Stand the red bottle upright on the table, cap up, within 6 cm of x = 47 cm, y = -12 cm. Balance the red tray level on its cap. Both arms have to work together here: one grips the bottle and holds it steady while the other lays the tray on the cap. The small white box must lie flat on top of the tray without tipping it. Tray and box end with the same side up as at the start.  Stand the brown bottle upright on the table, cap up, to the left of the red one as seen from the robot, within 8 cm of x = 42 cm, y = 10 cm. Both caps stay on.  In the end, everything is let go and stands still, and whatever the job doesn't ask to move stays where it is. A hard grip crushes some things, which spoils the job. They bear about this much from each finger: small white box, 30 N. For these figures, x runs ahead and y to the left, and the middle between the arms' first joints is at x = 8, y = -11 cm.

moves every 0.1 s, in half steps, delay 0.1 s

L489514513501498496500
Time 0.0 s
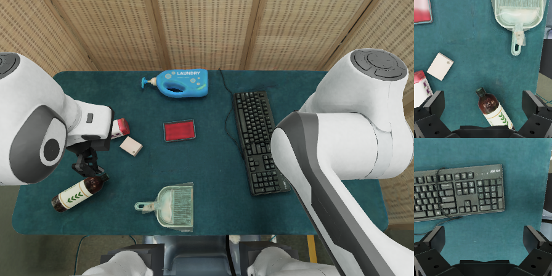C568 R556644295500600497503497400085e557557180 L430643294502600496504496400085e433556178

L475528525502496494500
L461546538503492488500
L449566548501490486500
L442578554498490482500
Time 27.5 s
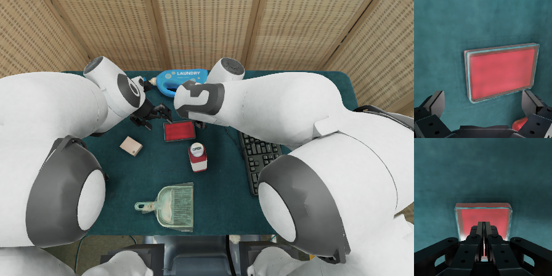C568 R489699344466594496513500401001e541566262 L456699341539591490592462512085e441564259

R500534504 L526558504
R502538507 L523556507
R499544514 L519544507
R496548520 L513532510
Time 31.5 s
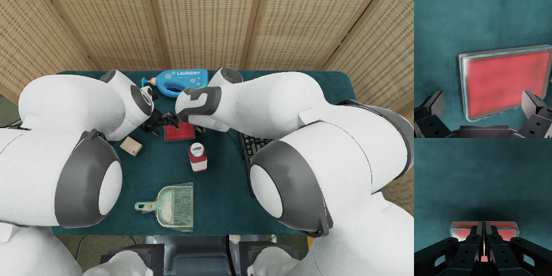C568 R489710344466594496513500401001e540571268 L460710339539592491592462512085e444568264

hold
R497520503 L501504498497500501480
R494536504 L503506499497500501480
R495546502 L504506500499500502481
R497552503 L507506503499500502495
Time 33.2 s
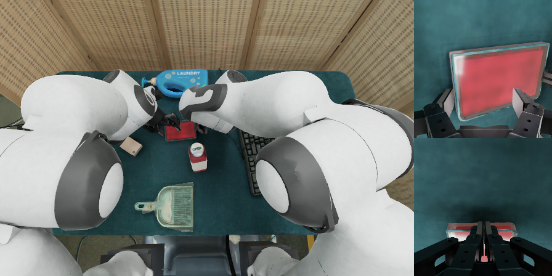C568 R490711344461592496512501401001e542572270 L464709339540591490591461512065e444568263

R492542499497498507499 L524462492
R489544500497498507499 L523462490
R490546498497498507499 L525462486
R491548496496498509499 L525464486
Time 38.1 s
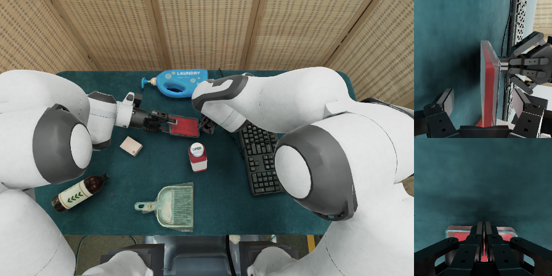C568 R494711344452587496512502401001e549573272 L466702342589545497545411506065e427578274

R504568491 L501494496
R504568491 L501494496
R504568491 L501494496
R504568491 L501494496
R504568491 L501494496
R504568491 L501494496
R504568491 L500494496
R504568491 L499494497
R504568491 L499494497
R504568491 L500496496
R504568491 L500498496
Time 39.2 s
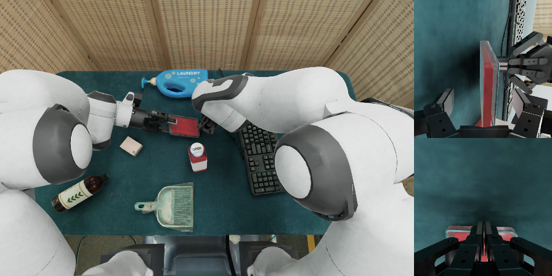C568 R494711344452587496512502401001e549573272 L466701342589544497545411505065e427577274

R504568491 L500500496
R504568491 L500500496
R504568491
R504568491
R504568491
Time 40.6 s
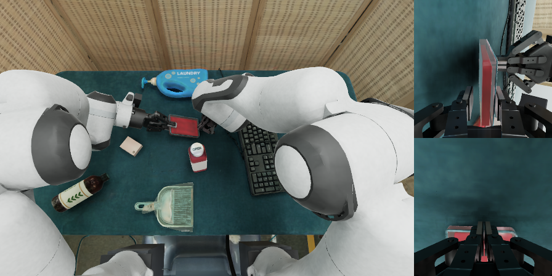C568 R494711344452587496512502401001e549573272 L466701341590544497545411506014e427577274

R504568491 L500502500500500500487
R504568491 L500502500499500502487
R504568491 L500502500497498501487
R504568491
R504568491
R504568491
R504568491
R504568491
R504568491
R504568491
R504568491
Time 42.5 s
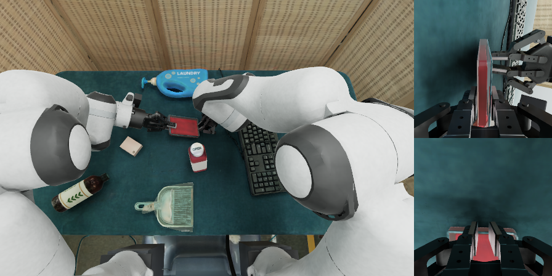C568 R494711345452587496511502401028e549572271 L466701341589545497545411508014e427577273

R515456500499498504540
R527432496496496516540
R540416492494494526531
R540422490496494526519
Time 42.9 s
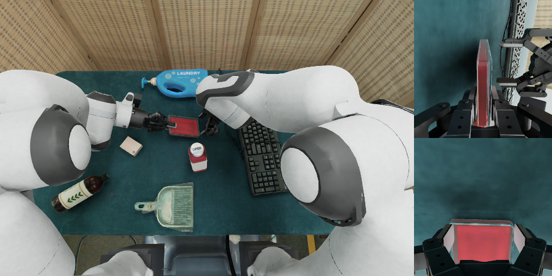C568 R496704344446584493513500401079e552570269 L466701341589545497545411508014e427577273

R544428466496492533506 L497482501505504498490
R540436438494492536500 L497462501505504493490
R530450419494490536500 L496430500505506487490
R526462413495492535500 L494402498505508483490
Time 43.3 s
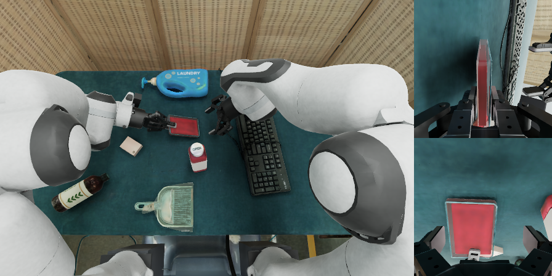C568 R502694338432572488517500401085e559565263 L466699341590544497544411507014e427576272

R520470417495492530500 L491386496504510478490
R517474419495492528500 L488378493503510477490
R516474420495492528500 L485378488501512477490
R517474425495494528500 L487386484498512478490
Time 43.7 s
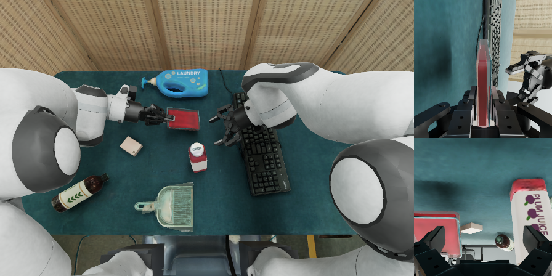C568 R505690326421559483521499402085e563562259 L466685343594534498535406503014e425572269

R516476431496494526500 L488388476497514480490
R515478439497496525500 L488390470497514480490
R515480446498496521500 L488392465497516481490
R512484458498498516500 L491404442497516481490
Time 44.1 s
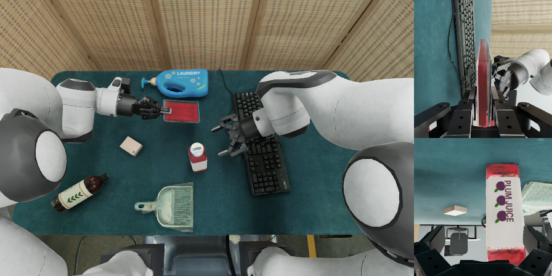C568 R507686316414547479524500403085e565561256 L465670342597524495524403501014e423568264

R511486466500498511500 L490416421497516480490
R510488474500498506500 L493428409497514481490
R507490483 L494442395499514480490
R506494491 L495450388502514479490
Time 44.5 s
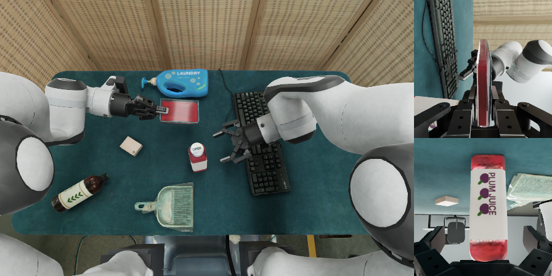C568 R508685311412542477525500403085e566560255 L465661333598515491515401502014e422565260

R506496496 L497458389504512480490
R507498498 L494466412501510486490
R506498500 L494468422503510488490
R506498500 L493468431503512488490
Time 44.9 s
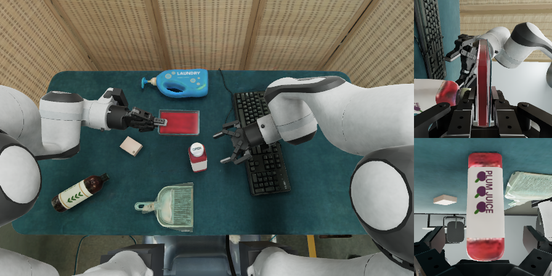C568 R508685310412543477525500403085e566560255 L466658322599507489508400502014e421562256

R506498500 L493468435504512489490
R504498500 L493470441504510489490
R504500500 L491472447504510491490
L490474455503510493490
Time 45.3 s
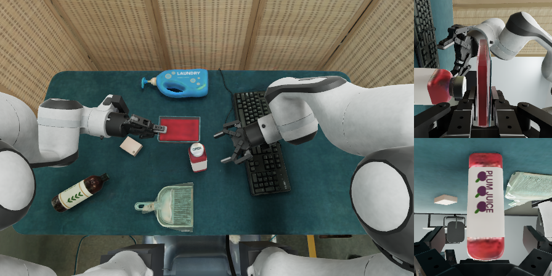C568 R508684311412543478525500403085e566560254 L466657316599503488504400501014e421561254

L488474459503510493490
L488474461504510495490
L488474459504510495490
L488474459504508495490
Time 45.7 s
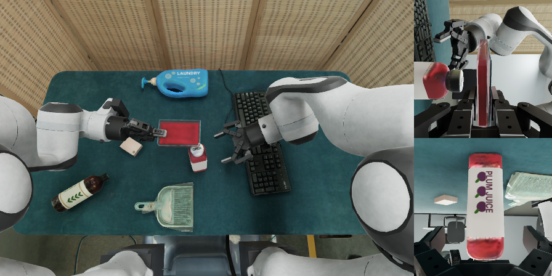C568 R509684311412543478525500403085e566560254 L467656313599502487502400501014e421560253

L489474463502508494490
L489476468502508494490
L487476473504508495490
L488478476503508497490
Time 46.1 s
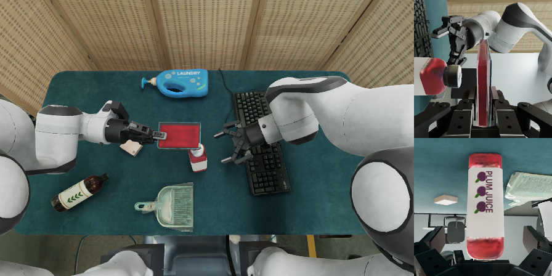C568 R509684311412543478525500403085e566560254 L467656311599501487501400501014e421560251

L487478478503508497490
L487478478503508497490
L488482482503506497490
L491488490
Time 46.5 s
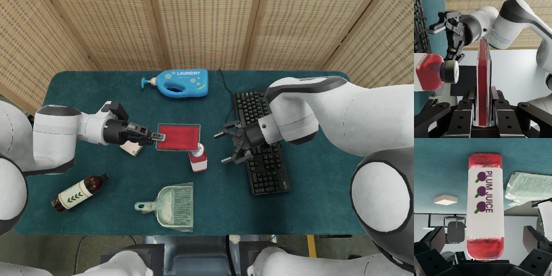C568 R509684311412543478525500403085e566560254 L466654309599500484500400500014e421559251

L495494496
L501500498
L503502499
L504504500
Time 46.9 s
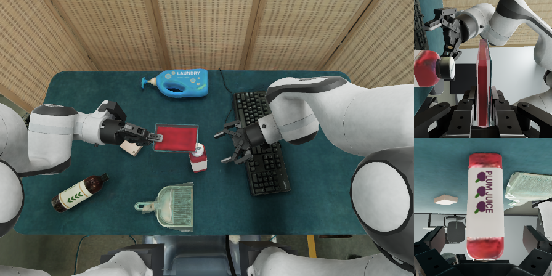C568 R509684311412543478525500403085e566560254 L465653308599500484500400499014e421559250

L504504501
L504502501
L503502503
L503502503
L503502503
L503502503
L503502503
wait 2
L501502503
L500502504
R484508496 L499502504
R467516491 L499502504
R446528485 L499502504
R433536484 L499502504
R429540489 L499502504
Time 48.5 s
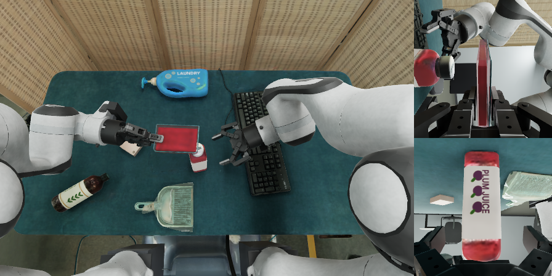C568 R505686308413543475527500404085e565560255 L465653308599500483500400499014e421559250

R439538495501506503500 L499502504
R449534499501506503500 L499502504
R458530503501508503500 L499502504
R464526505501508503500
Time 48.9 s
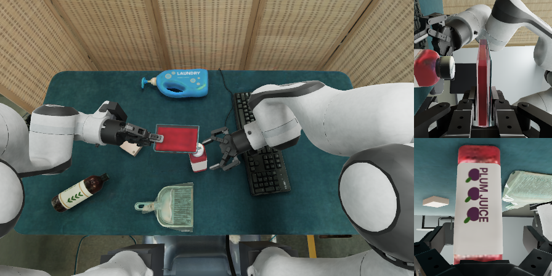C568 R497689306413543475528500404085e563561257 L465653308599500484500400499014e421559250

R467524506500508500500
R472520506500508500500
R472520506500506500500
R470520505500506500500
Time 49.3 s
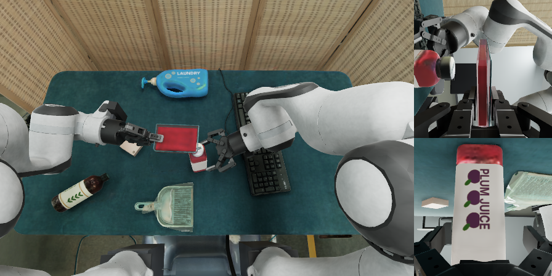C568 R495691305413543475528500404085e563562259 L465653308599500484500400499014e421559250

R472520506502506501500
R474518507501508503500
R476518508501508503500
R482516508499508502500
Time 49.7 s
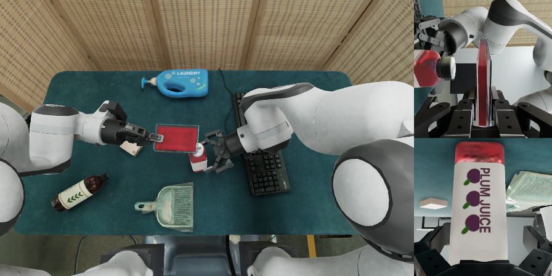C568 R493692305413543475528501404085e563563260 L465653308599500484500400499014e421559250

R484516509500508500500
R486514509500506500500
R486512509500506500500
R486512509500506500500
R486512509500506500500
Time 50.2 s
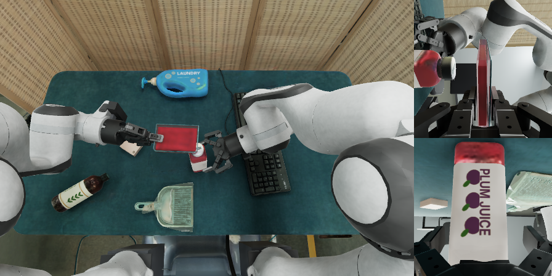C568 R492692305413543476527500404085e563563260 L465653309599500484500400500014e420559250

R486510507
R491508505
R496504505
R500500506
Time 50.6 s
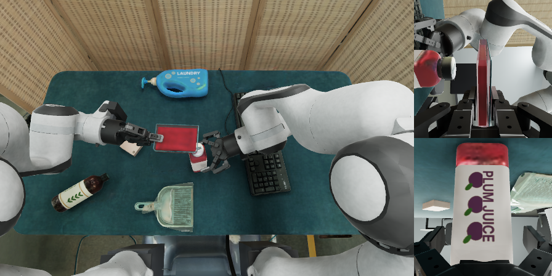C568 R491694305413543477525500403085e562564261 L465653309599500484500400500014e421559250

R500498506
R500496506
R500496504
R501498503
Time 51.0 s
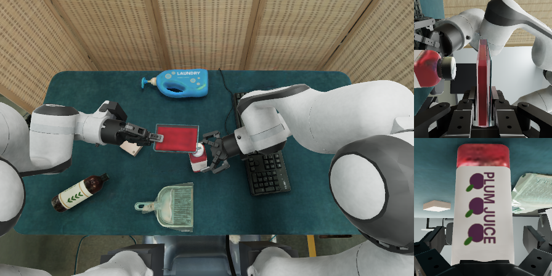C568 R491694305412543477525500403085e563564261 L465653309599500484500400500014e421559250

hold
hold
hold
R500498500500500500460
R500498500500500500460
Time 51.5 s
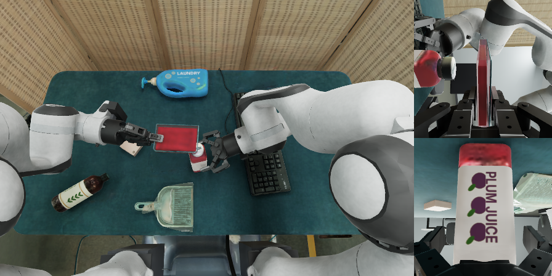C568 R491694306412543478525501403083e563564261 L465653309599500484500400500014e421559250

R500498500500500500460
R500498500500500500460
R501500498500500500460
R501500498500500500460
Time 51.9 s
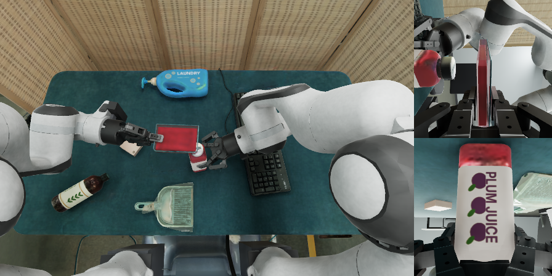C568 R491694306412543478525501403051e563564261 L465653308599500483500400500014e421559250

R501500498500500500460
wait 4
L513502499
L526506495
L546512492
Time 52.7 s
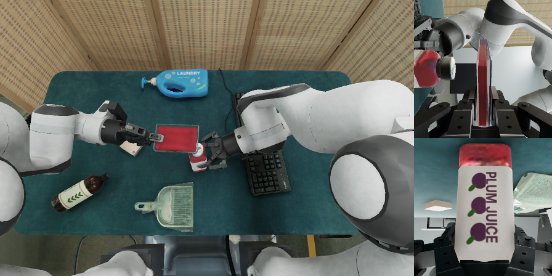C568 R491694306412543478525501403051e563564261 L466653309599500483499400499014e421559250

L558516489
L562522486
L546520486
L536522486
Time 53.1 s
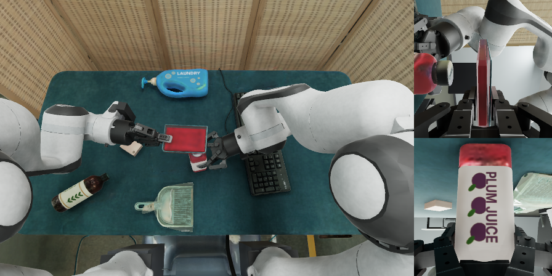C568 R491694306412543478525501403051e563564261 L473654308598499482499400501014e423559251

L528524490
L523526490
L523526490
L523526490
